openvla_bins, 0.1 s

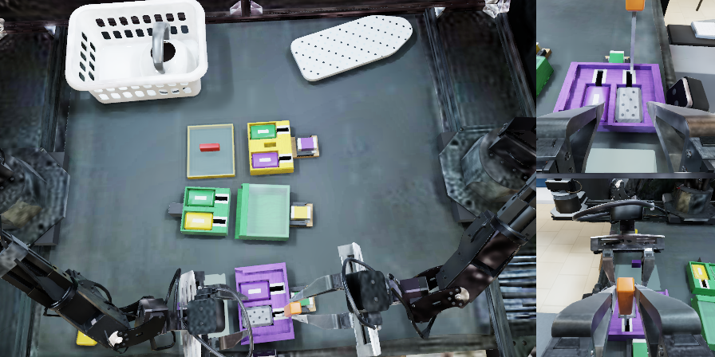R 44 190 634, -92 23 31, -11 -93 35, 16. L -42 235 745, 82 10 57, 13 93 -35, 45. Camera 831, 0 -34 -94

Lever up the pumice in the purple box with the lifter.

128 128 128 128 128 128 1 128 127 128 128 128 128 189
